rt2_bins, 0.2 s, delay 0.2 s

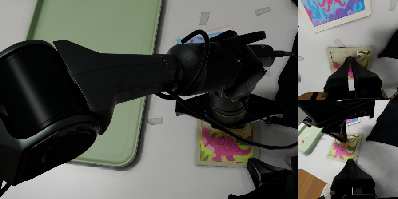R 155 -69 15, 66 46 -59, 29 -89 -36, 0. L 230 -25 16, 0 0 -100, 0 -100 0, 6. Camera 1 0 709, 36 15 -92, 6 -99 -14

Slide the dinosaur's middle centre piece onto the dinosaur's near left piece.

0 128 128 128 128 128 128 255 128 128 128 128 128 128 252
